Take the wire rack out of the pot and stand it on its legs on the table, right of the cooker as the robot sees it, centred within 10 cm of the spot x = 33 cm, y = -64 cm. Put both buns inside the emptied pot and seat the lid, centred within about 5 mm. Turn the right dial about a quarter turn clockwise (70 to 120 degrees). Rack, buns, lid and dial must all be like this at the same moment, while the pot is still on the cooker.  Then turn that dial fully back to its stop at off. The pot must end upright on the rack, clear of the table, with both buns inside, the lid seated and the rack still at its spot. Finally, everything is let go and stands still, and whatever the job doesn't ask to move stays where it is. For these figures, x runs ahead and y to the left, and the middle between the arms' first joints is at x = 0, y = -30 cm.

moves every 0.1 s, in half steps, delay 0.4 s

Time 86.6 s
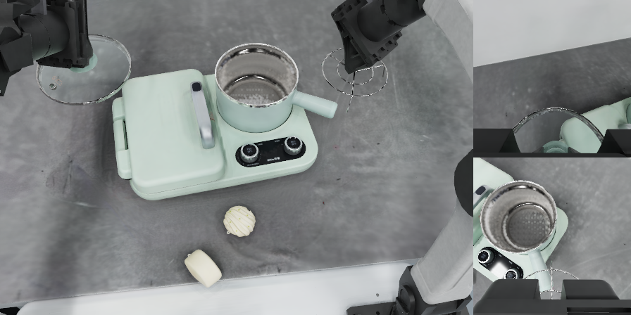C558 R550637377464586536571501570001 L438631384517557580598497482027

R558554482498496500499
R558570486
R543582494
R528590497502492500499
R516592506504492500499
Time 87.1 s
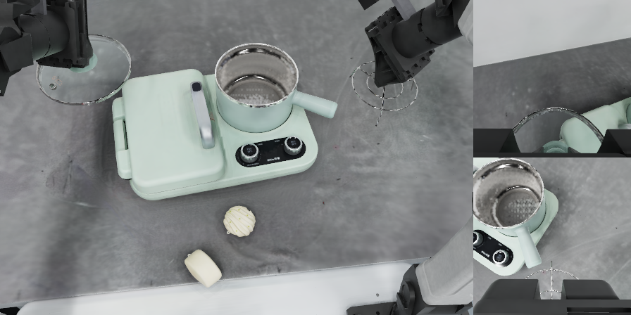C558 R563641372464586537572501569001 L438631384517557580598497482027

R509592513508494499499
R502592518510494499499
R500588520510496499499
R500576522508496499499
R502566524508498499499
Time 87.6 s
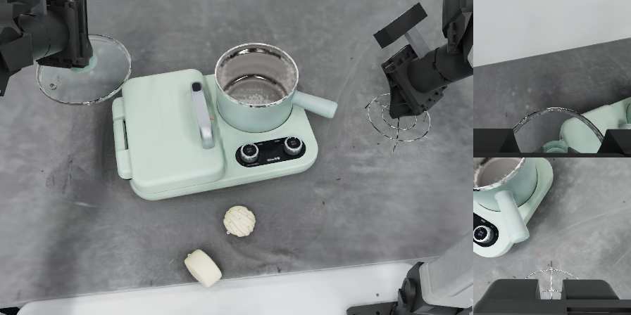C558 R571657367464587534573504568001 L438631384517557580598497482027

R500562520
R501558514
R499556508
R497550506
R498550502
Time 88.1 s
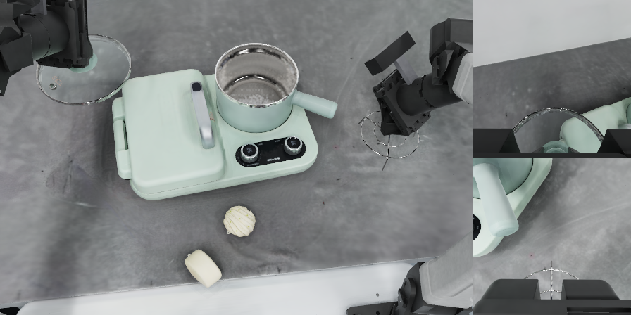C558 R571669368464586537572501569001 L438631384517557580598497482027

R498550498494498501499
R496550496494498501499
R496550496494498501499
R497548494494498501499
R498542496492498501499
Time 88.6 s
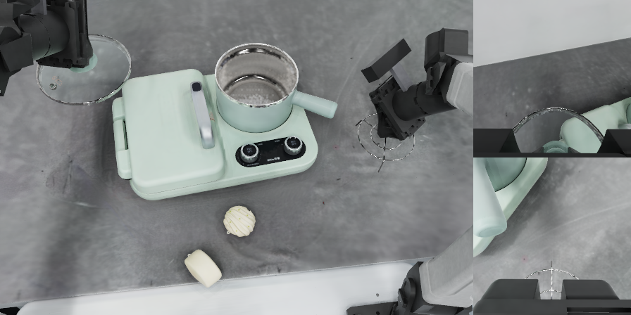C558 R572675370464585540572498569001 L438631384517557580598497482027

R499536494492498501499
R499532494494498501499
R499528494494498499499
R499528494494498499499
R499530492492498499499
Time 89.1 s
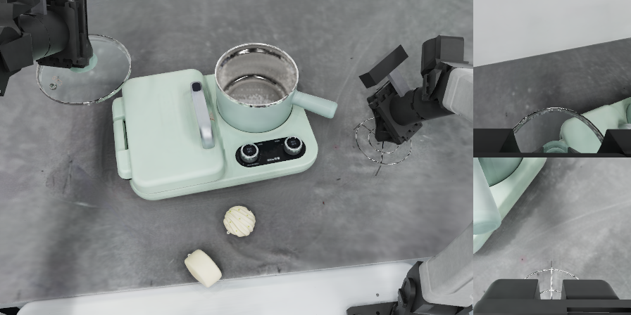C558 R572678370464585539572498569001 L438631384517557580598497482027

R499528492492498499499
R499520492
R498508496
hold
hold
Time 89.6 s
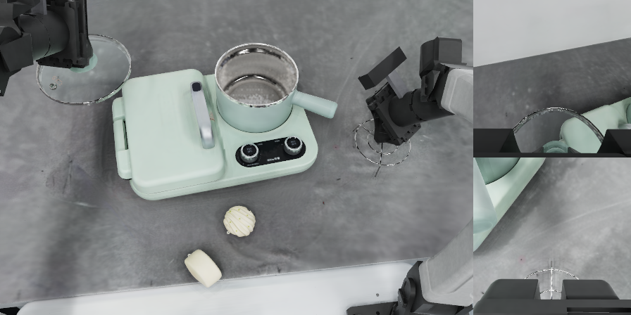C558 R571680370464585538572499569001 L438631384517557580598497482027

R500500500500500500515
R500500500500500500515
R500500500500500500514
hold
hold
hold
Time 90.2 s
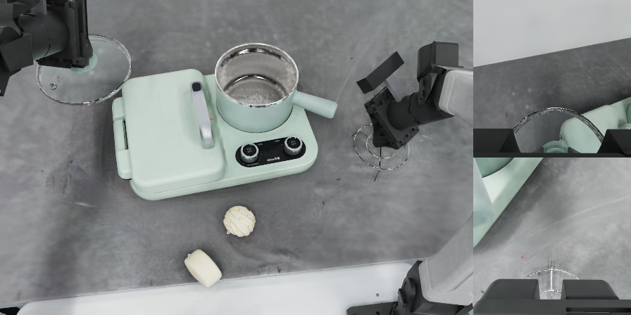C558 R571682370464586537572501570010 L438631384517557580598497482027

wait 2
R503468494
R505436488
R485424472502498500540
R465412464506494501540
R450422455506494501540
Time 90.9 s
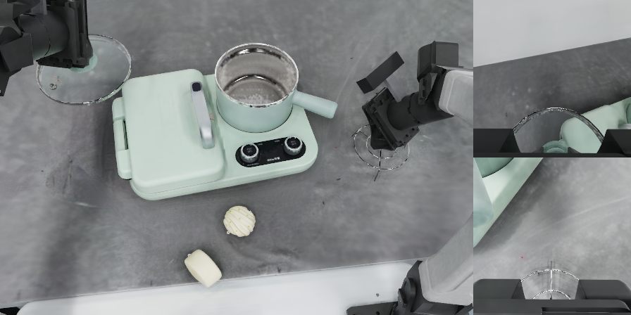C558 R571682369464586536572501570016 L438631384517557580598497482027

R436442441500492502523
R432462433496494504510
R433472425492496503500
R454480441492500501500
R453482445494502501500
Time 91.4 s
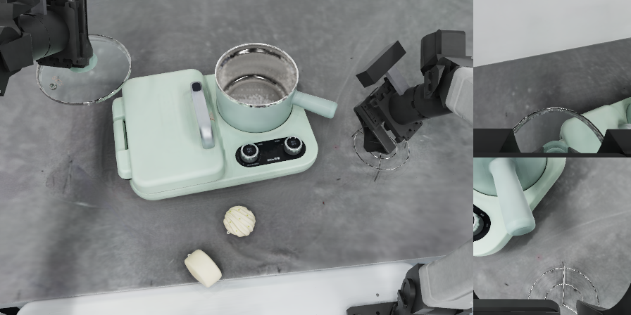C558 R567670365462584538568497573067 L438631384517557580598497482027

R449484445496502502500
R436486433496500502500
R451484449
R453490453498504502500
R449496453496504502500
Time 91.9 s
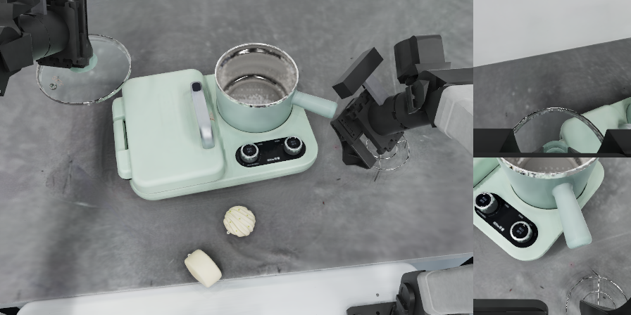C558 R555665355458584535563498578071 L438631384517557580598497482027

R435500443498500502500
R450496459
R451496467502504504500
R445498468504504504500
R432502461504500504500
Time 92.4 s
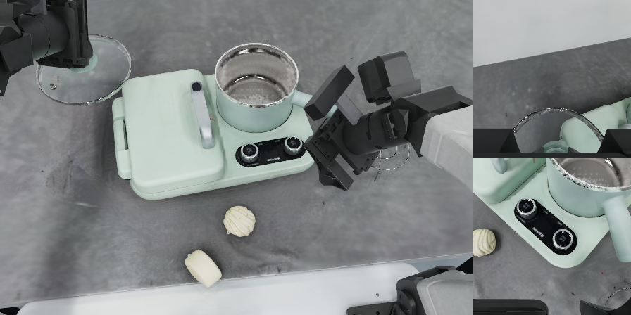C558 R544664345456584532559499581071 L438631384517557580598497482027

R445500468504502504500
R448498475503506506500
R448498477505506507500
R444500474505504507500
R450500477504504504500
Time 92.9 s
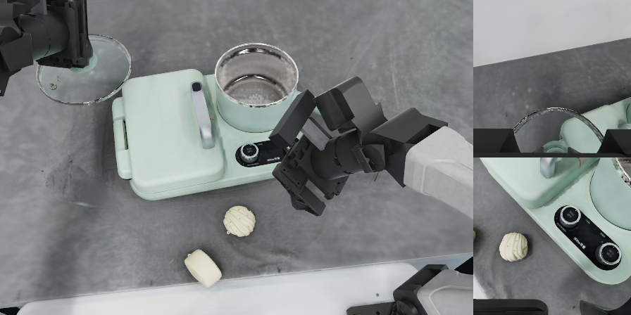C558 R530666334454584527551501586071 L438631384517557580598497482027

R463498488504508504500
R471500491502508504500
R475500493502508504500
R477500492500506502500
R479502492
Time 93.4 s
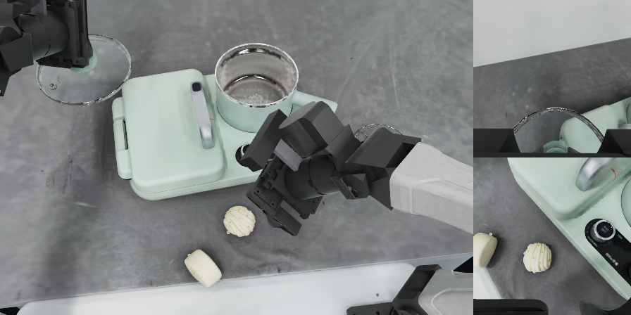C558 R520667328451583527548500588071 L438631384517557580598497482027

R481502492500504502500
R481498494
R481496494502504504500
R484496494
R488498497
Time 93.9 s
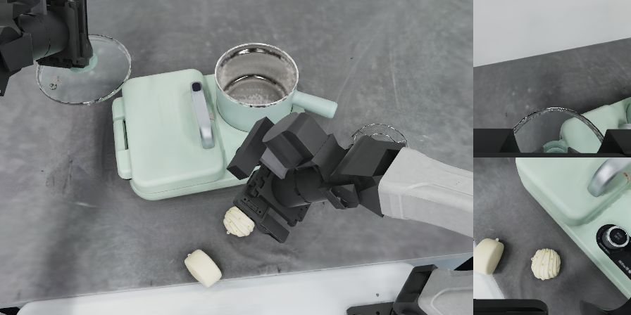C558 R516669325451583527548499588071 L438631384517557580598497482027

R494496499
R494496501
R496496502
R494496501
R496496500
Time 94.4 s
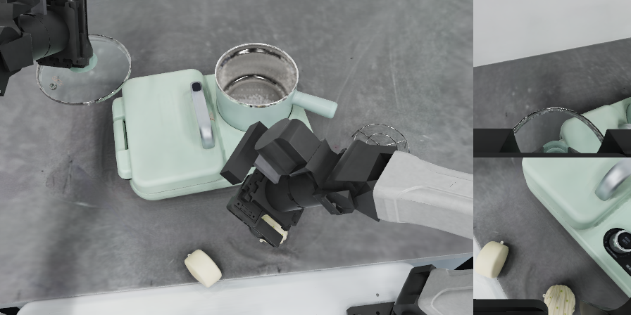C558 R513669324451583527547499588071 L438631384517557580598497482027

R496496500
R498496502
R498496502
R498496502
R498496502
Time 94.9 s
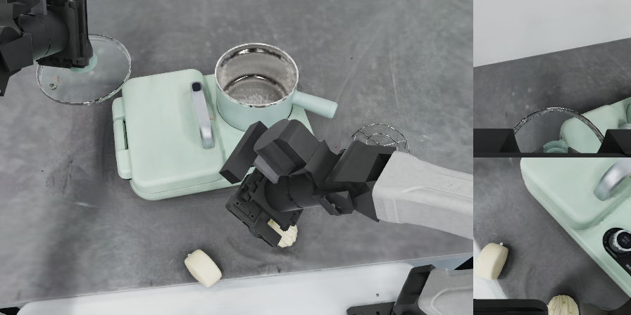C558 R513669324451582528549500587071 L438631384517557580598497482027

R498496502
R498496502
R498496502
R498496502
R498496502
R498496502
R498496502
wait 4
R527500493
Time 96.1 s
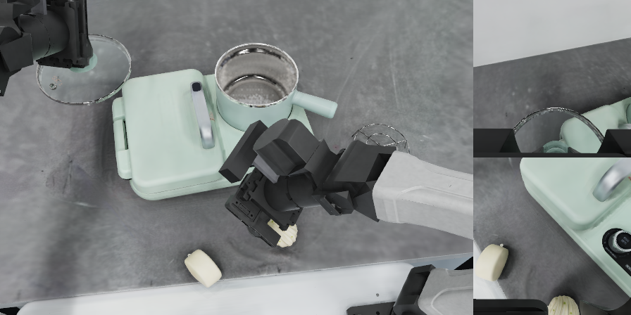C558 R513668324451582528549500587071 L438631384517557580598497482027

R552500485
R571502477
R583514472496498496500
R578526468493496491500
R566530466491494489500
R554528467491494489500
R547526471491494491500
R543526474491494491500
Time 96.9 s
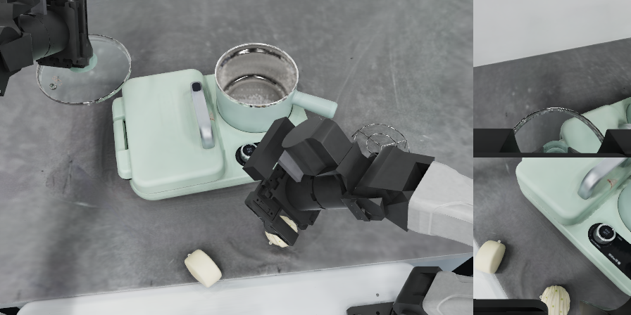C558 R520665324447578533551498586071 L438631384517557580598497482027

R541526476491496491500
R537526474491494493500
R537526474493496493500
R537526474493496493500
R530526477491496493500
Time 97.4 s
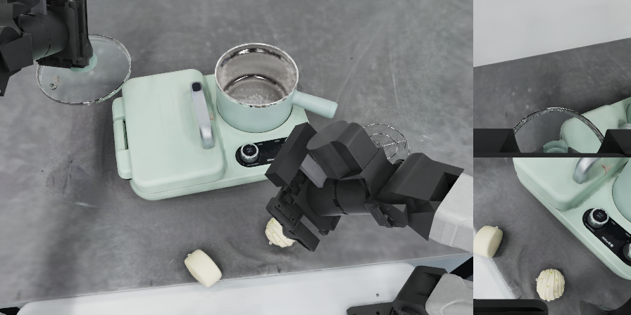C558 R527665322448579533551498586071 L438631384517557580598497482027

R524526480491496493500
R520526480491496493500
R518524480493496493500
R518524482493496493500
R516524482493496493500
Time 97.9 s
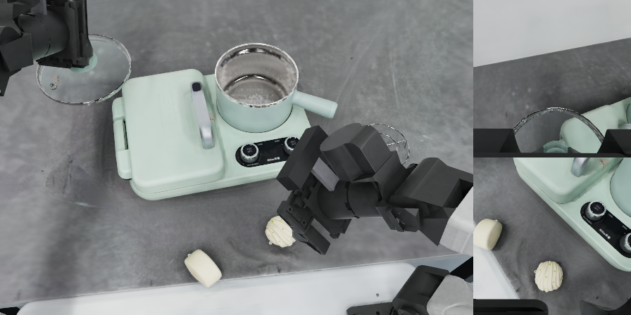C558 R530665321448579532551498586071 L438631384517557580598497482027

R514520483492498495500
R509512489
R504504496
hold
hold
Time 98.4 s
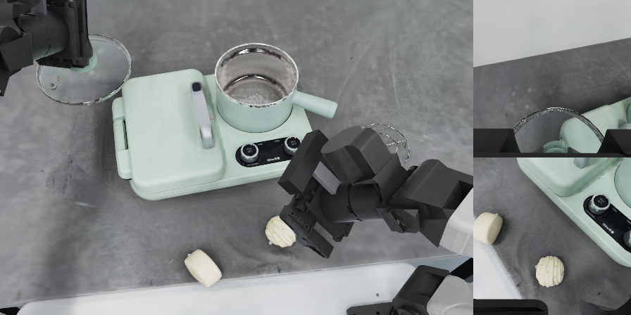C558 R532667319450581530549499587071 L438631384517557580598497482027

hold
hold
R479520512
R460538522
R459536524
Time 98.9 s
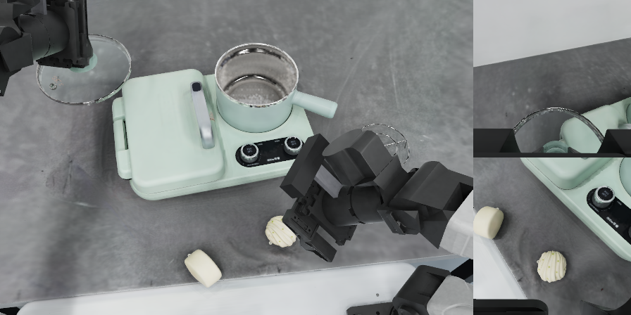C558 R533668318450582528549500587071 L438631384517557580598497482027

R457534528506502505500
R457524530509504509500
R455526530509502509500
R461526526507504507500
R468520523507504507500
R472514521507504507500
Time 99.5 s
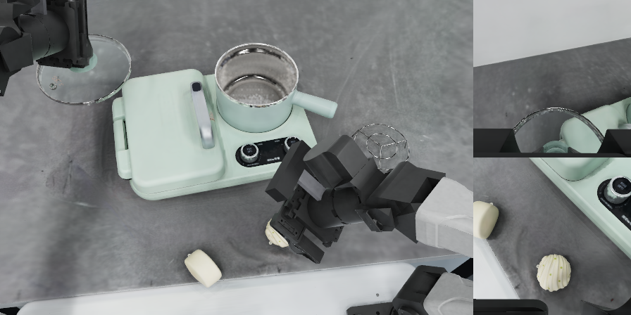C558 R529676320452584525548501588071 L438631384517557580598497482027

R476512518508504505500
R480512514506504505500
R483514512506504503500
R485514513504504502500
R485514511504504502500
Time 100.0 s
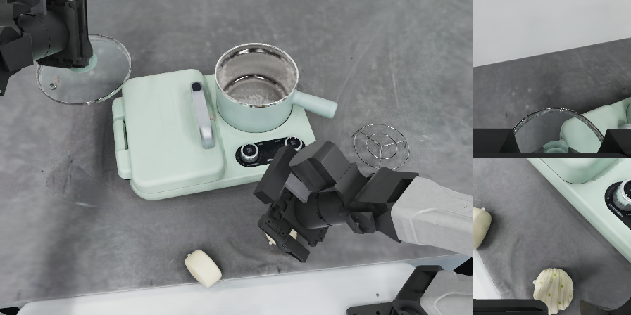C558 R525681322451583525547501588071 L438631384517557580598497482027

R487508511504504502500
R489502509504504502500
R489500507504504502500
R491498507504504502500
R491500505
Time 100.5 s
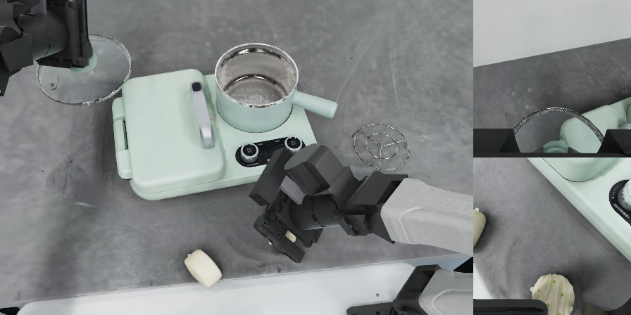C558 R524685323451583526547501588071 L438631384517557580598497482027

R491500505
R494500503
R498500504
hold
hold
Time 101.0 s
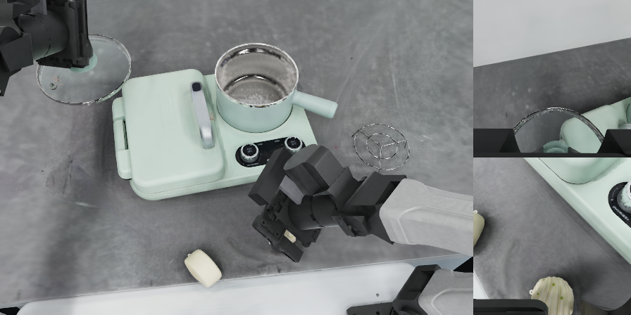C558 R523685324450582527548500588071 L438631384517557580598497482027

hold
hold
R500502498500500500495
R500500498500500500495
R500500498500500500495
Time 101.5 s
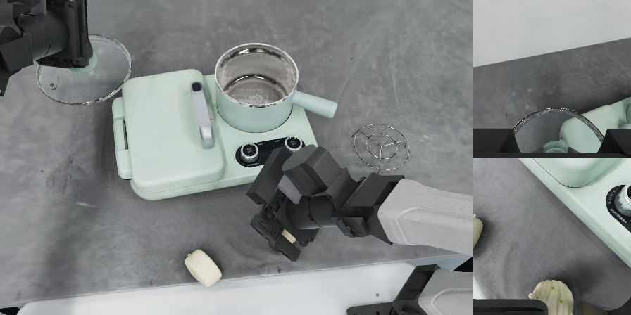C558 R522685324450582528549500587071 L438631384517557580598497482027

R500500500500500500490
R500500500500500500490
R500500500500500500490
R500500500500500500490
R500500500500500500490
R500500500500500500490
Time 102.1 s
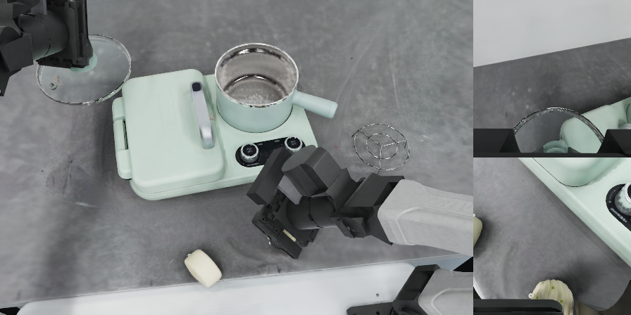C558 R522685324450582529549500587055 L438631384517557580598497482027

R500500500500500500495
R500500500500500500490
R500500500500500500495
R500500500500500500495
R500470500500498500495
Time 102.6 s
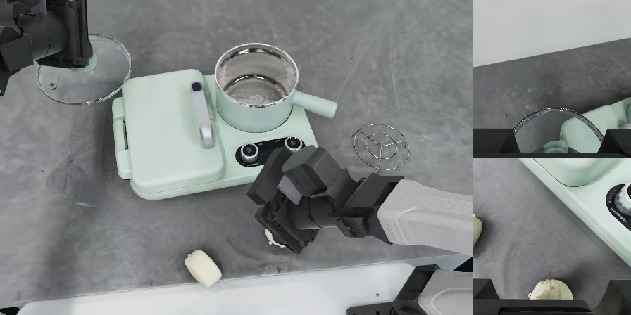C558 R522685324450582529549500587042 L438631384517557580598497482027

R500438500500496500505
R497396510500492500500
R492362523502488504500
R488366555502486502500
R495388574498484498500
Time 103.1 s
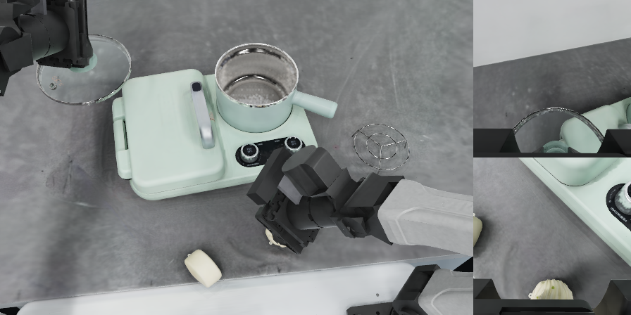C558 R523685324451582528549500587041 L438631384517557580598497482027

R497416586495480493500
R495428588491476493500
R491424588492474495500
R487416591496474498500
R488428581496476500500
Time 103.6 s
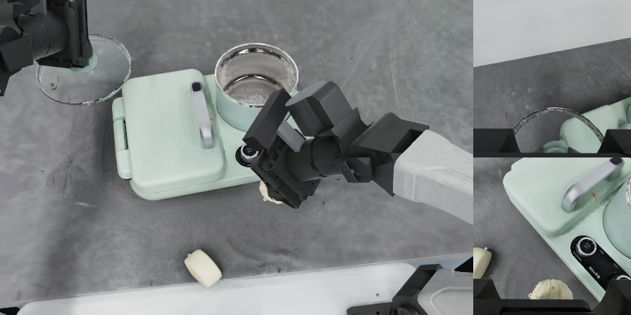C558 R519660336447579531548498588041 L438631384517557580598497482027

R493448570496478500500
R498466560492480499500
R503480534492482497500
R500488542494484499500
R499492550496484500500
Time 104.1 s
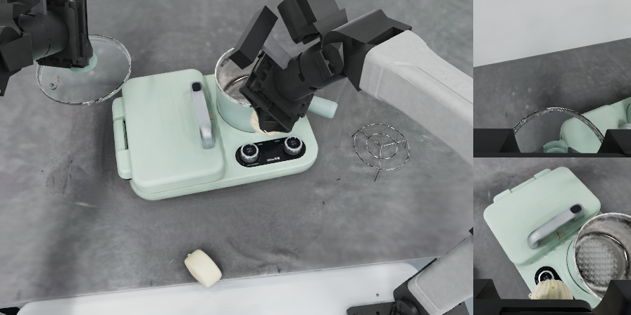C558 R515645359446580526540497592041 L438631384517557580598497482027

R495492572496486502500
R498494558498488502500
R499504554498488502500
R497510552498486502500
R491512571498486502500
